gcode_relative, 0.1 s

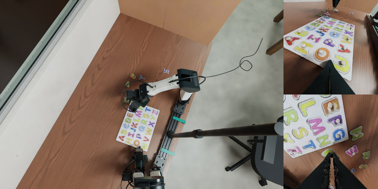R 276 -117 74, 12 6 -99, 97 -24 11, 8. L 155 165 19, 34 -81 -47, -89 -44 13, 0. Camera 166 119 1115, 11 -27 -96, -92 -39 0

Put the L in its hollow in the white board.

T1 G91 G1 X-1.4 Y8.8 Z-0.2 A-0.3 B0.1 C3.9 S0.0
T2 G91 G1 X0.0 Y0.0 Z0.0 A-0.1 B0.0 C0.1 S0.0
